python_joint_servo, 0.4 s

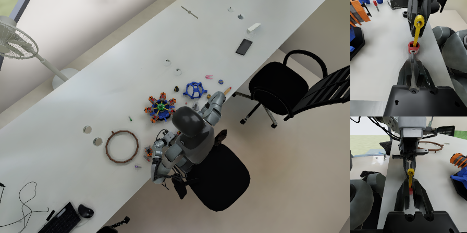R joints -43 -60 100 -10 22 -36 -4, 103 -7 53, 12 95 -28, 99 -13 0, 5. L joints -1 55 -32 -26 -7 8 -49, 111 41 21, -6 -80 -59, -100 7 1, 6. Camera -76 196 1235, 23 -20 -95, -68 -74 -1
right.servo_j([-0.744, -1.044, 1.748, -0.166, 0.389, -0.630, -0.067])
right.gripper.move(0.005)
left.servo_j([-0.012, 0.968, -0.551, -0.457, -0.119, 0.135, -0.853])
left.gripper.move(0.006)

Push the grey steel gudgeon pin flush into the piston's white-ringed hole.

right.gripper.move(0.000)
left.servo_j([-0.021, 0.946, -0.577, -0.475, -0.097, 0.154, -0.840])
left.gripper.move(0.000)
